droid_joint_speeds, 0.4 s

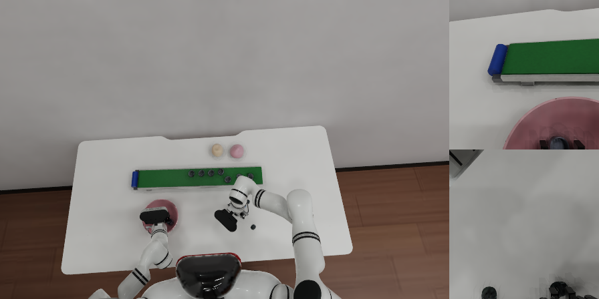R joints 64 104 -152 -59 72 64 286, 319 -103 24, 0 0 -100, 72 69 0, 13. L joints 0 -116 135 94 23 -66 -57, 340 227 36, 59 18 -79, 7 -98 -17, 36. Camera 65 -43 1296, 40 -2 -92, -8 -100 -1

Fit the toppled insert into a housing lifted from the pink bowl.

[-0.01, 0.01, -0.01, 0.02, -0.01, -0.03, -0.04, 1.00, -0.06, 0.04, 0.05, -0.04, -0.04, -0.01, -0.10, 0.72]
